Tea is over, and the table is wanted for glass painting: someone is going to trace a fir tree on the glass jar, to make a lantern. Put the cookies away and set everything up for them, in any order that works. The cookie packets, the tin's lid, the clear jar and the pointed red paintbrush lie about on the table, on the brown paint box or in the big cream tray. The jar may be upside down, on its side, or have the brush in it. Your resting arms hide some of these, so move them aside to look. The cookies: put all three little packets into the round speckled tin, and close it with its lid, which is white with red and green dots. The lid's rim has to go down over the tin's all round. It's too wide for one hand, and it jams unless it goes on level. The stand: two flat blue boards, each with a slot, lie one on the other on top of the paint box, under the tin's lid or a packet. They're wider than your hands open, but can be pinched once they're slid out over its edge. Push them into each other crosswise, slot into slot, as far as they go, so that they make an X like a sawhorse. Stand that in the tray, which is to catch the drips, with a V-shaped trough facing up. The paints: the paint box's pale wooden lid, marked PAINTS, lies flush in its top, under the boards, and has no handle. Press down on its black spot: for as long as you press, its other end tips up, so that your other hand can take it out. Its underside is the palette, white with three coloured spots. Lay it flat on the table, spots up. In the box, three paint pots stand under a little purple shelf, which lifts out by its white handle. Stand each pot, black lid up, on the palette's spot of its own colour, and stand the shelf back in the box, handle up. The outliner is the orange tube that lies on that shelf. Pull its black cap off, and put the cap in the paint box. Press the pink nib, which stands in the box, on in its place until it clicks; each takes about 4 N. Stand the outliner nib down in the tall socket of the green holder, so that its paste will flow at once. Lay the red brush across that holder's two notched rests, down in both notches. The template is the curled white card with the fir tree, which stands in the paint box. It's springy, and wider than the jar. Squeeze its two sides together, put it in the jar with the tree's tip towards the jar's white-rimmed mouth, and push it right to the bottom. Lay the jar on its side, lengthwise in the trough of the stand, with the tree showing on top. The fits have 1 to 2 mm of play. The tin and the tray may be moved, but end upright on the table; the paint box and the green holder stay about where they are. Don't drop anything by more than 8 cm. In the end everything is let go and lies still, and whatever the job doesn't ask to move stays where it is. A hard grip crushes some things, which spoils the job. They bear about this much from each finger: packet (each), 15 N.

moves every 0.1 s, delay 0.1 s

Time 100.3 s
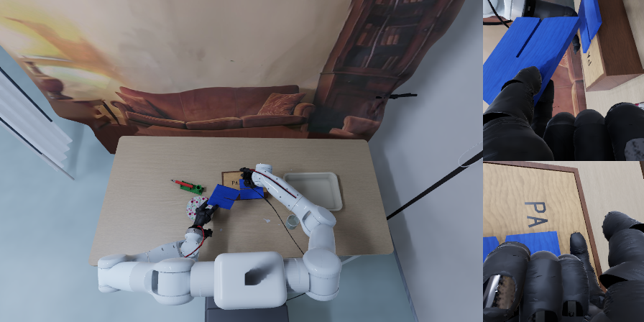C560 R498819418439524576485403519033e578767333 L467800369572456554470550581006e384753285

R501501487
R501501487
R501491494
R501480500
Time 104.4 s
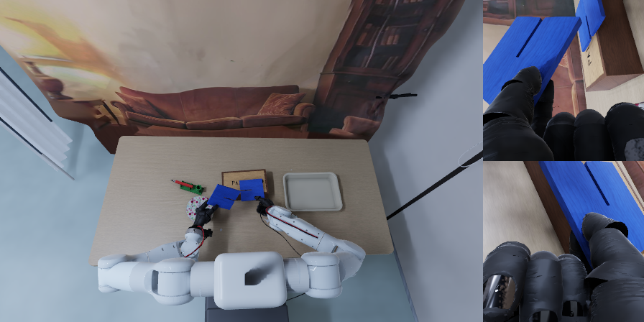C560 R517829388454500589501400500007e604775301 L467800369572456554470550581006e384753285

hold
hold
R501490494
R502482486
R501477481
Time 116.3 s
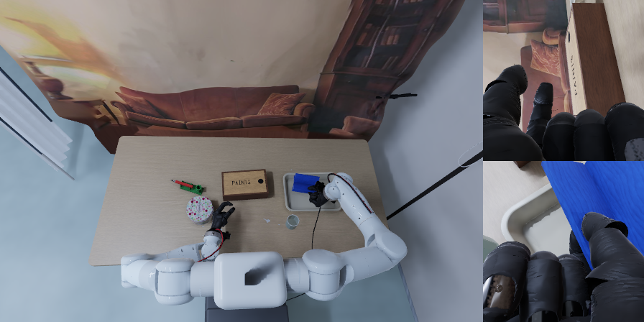C560 R587818394473548583513416553006e626742301 L486809368571458556468552579024e397770290

R502504499
R501502499
R502502498
R502502498
R502501499
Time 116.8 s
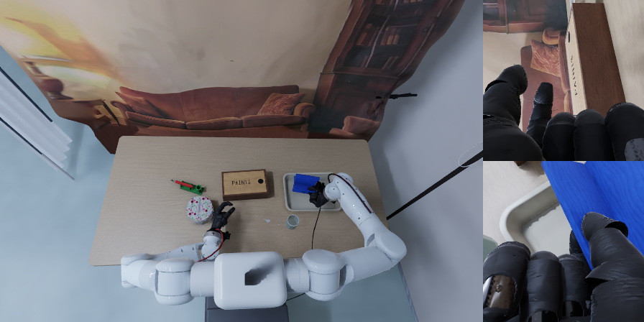C560 R587819394473549583513416553006e626742301 L486809368571458556468552579024e397770290

hold
hold
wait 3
R500509501494500502497
R500516501490500503497
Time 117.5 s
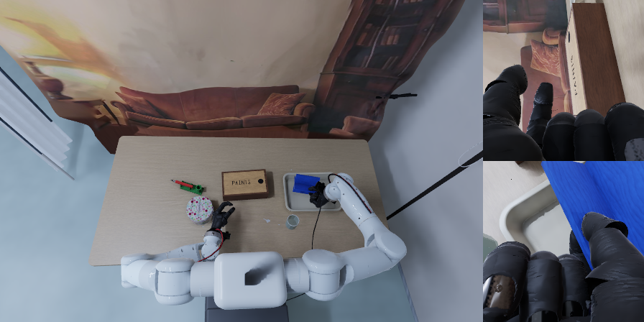C560 R587821393472552581513419557006e625743302 L486809368571458556468552579024e397770290

R499516504490501503497
R500508504495501502497
R500506504497501502497
R499507502496500502497
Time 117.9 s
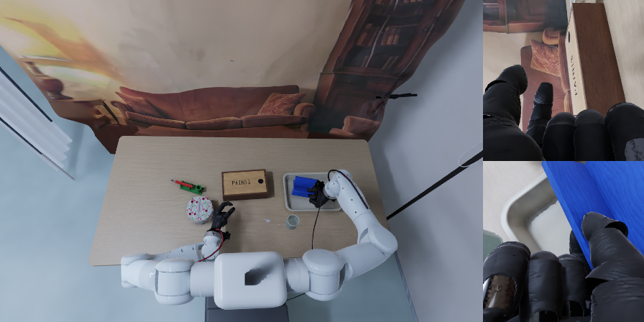C560 R587826394472559576517425564006e621747308 L486809368571458556468552579024e397770290

R498508502496500501497
R499507502497500501497
R499504502
R499504502
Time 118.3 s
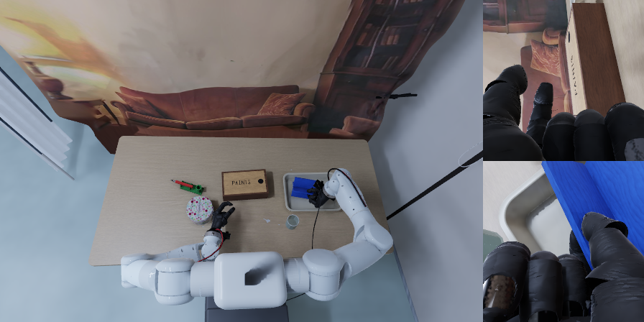C560 R587829394471562573517428568006e619749310 L486809368571458556468552579024e397770290

R499506501e499497505
R499506501e499496505
R501503500499500500524
R500499501500500500524
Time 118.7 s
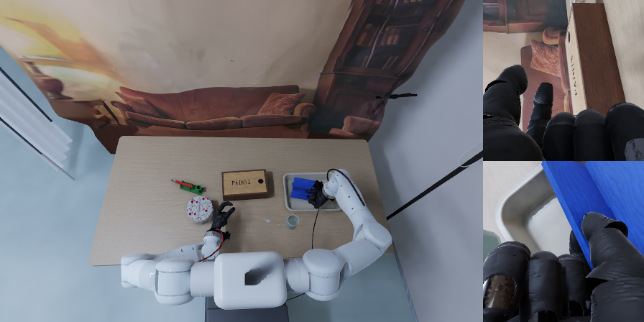C560 R587831394470562573518429568010e619748311 L486809368571458556468552579024e397770290

R499499501500500500513
hold
hold
hold
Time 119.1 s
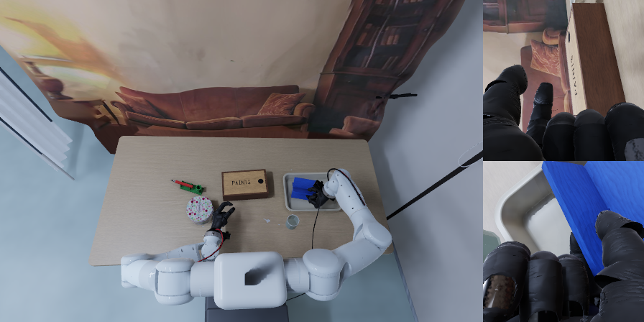C560 R587830395470562573518429568024e620747310 L486809368571458556468552579025e397770290

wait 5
R498489491 L500503506493497498500
R496477481 L499506511487494496500
R497483485 L502500509492496497500
R488485491501499499500 L502500509491496497500
R480482492502499498500 L500505512486494496500
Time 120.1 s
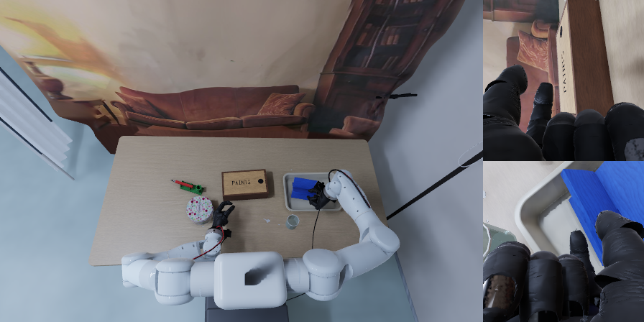C560 R585823390472562573518428568024e623744307 L485813372565466568465566566025e397770291

R471483499504498498512 L501501513487494495500
R466489508505498497512 L501500511489494496500
R466492511506497497505 L500501510490495497500
R466492511506497497510 L501501510490496496496
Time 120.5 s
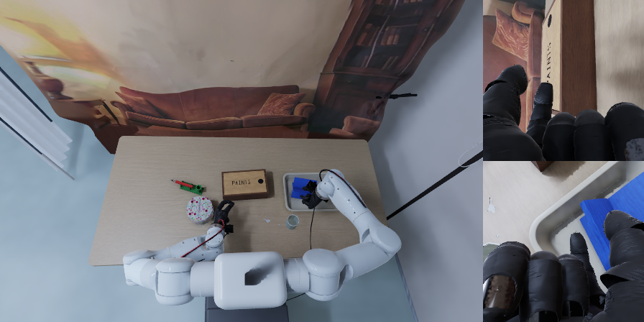C560 R573819391473559576513424563034e622744308 L485815376556476579464579550025e399771293

R466493513505498497510 L500501510491495496500
R463493513505498497505 L501500510491495497500e508507500
R476495508504498498500 L502500507494497498500e506506498
R476495508504498498509 L500500507494497498500
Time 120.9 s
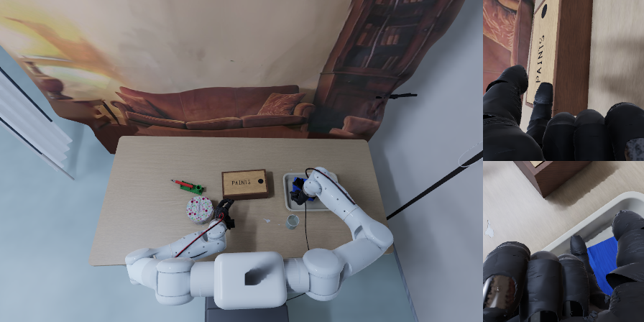C560 R561816396473554580509419558044e618747313 L485816379550483585465586538024e401773294

R472495512505499496509e490500518 L500504507491496497500
R462493513505497497500e486500522 L500501510490495497500
R477495508504498498500 L500500508494497498500
R478496508504499497509 L500500509495497498500
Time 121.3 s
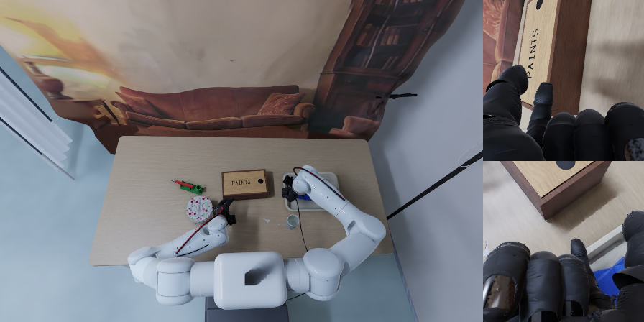C560 R550814400475550583505415553053e614748320 L484817381545492589467591525024e403774296

R472496512505499496509 L500504508491496497500
R463494513505497497505 L500502511490495497500
R478496508503498498500e489494516 L500500509494497498500e508506502
R479496509503499498510e489491517 L500500508494497498500e509506502
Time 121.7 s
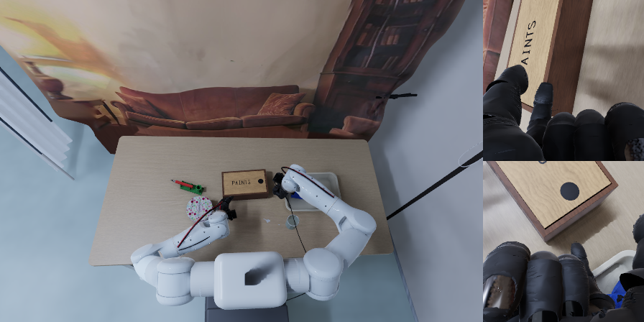C560 R539813404475546585500412548062e607750326 L484818384540502591469594512024e406776298

R474495513505499496509 L499504507491496497500
R467494513505498496500 L499502510491495497500
R478497508503499498500 L499501509494496498500
R483497508503499498510 L501499505
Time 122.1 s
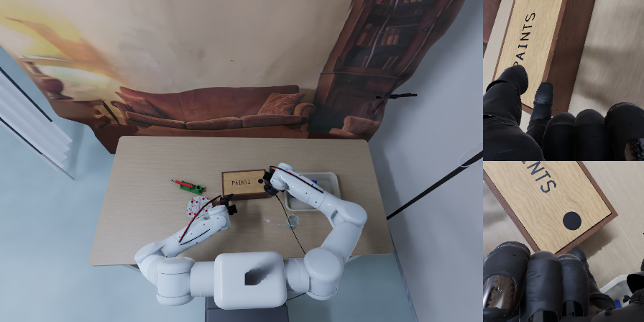C560 R528811408476542587496410543070e601748333 L484820387535511593473596498024e409777300

R484498508503500497510e488490514
R483497507503499498500e489487514
R488497506503499498500
R491498505
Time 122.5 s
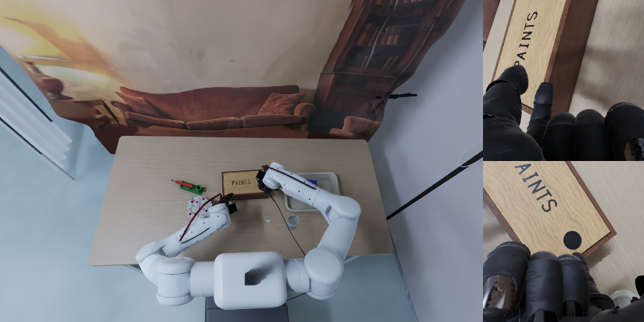C560 R522810411477540589493408539079e596746337 L484820387535512593473596498024e410777301

R492499504501499499500 Le497496505
R494499504e495489507 Le497495505
R493499503502500499500e495487508
R494498504
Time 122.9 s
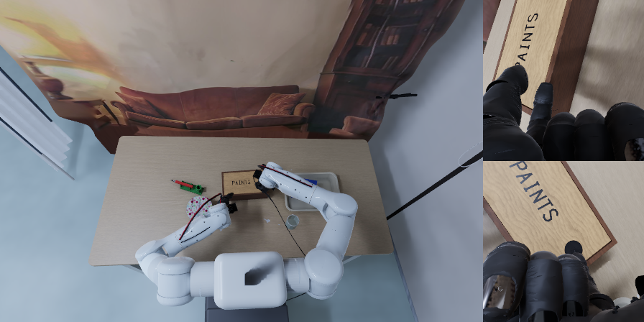C560 R519809412477538590492408538079e593744339 L484820387535512593473596498024e409776302

R493499503501499499500
R496499502
hold
Re500493502
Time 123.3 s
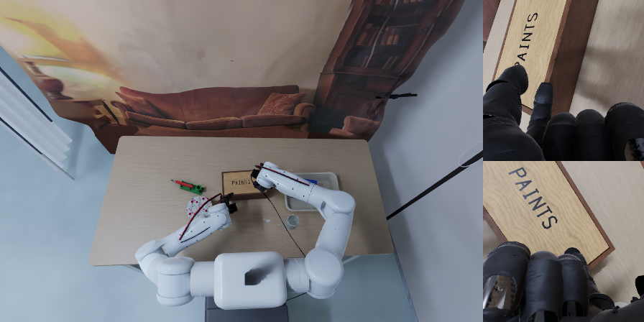C560 R517809412477538590491407537079e592742341 L484820387535512593473596498024e409776302

Re500493502
hold
hold
hold
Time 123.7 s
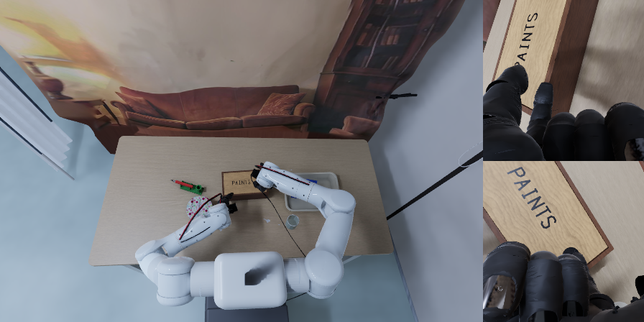C560 R517809413477538590491407536079e592741341 L484820387535512593473596498024e409776302

hold
hold
hold
R500506500
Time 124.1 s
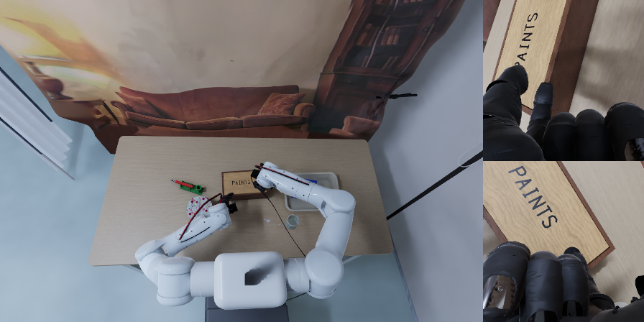C560 R517809413477538590491407537079e592742341 L484820387535512593473596498024e409776302

R501511500
R502514499
R501510498
R500509499
